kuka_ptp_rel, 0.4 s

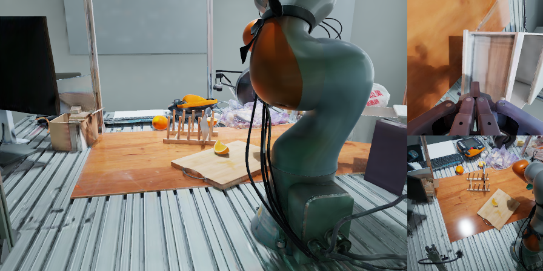R joints -8 32 -4 -103 -43 71 44, 350 -312 150, -38 -60 -70, -34 -61 72, 0. Camera -584 314 407, 94 -17 -29, -18 -98 0

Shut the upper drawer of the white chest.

PTP_REL {A1 -0.30, A2 2.40, A3 -1.93, A4 1.04, A5 -0.08, A6 0.38, A7 3.36}
